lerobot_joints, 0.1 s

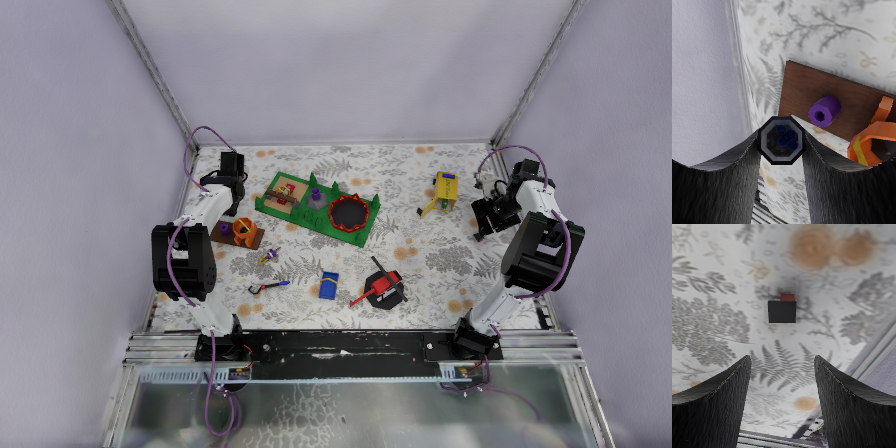R joints -23 104 76 -52 -10 -41, 323 -434 84, 24 9 -97, 34 -94 -1, 56. L joints -2 100 72 -34 -29 16, 384 389 124, 43 49 -76, -5 -83 -56, 32. Camera -170 14 965, 51 2 -86, 0 -100 -2
{"right_j1.pos": -22.6, "right_j2.pos": 104.1, "right_j3.pos": 76.4, "right_j4.pos": -52.0, "right_j5.pos": -9.8, "right_j6.pos": -40.9, "right_grip.pos": 63, "left_j1.pos": -1.7, "left_j2.pos": 100.5, "left_j3.pos": 71.9, "left_j4.pos": -33.9, "left_j5.pos": -29.0, "left_j6.pos": 16.5, "left_grip.pos": 36}

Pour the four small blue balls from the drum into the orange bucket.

{"right_j1.pos": -22.6, "right_j2.pos": 104.1, "right_j3.pos": 76.4, "right_j4.pos": -52.0, "right_j5.pos": -9.8, "right_j6.pos": -40.9, "right_grip.pos": 62, "left_j1.pos": -2.7, "left_j2.pos": 94.3, "left_j3.pos": 69.9, "left_j4.pos": -37.3, "left_j5.pos": -24.7, "left_j6.pos": 29.2, "left_grip.pos": 0}
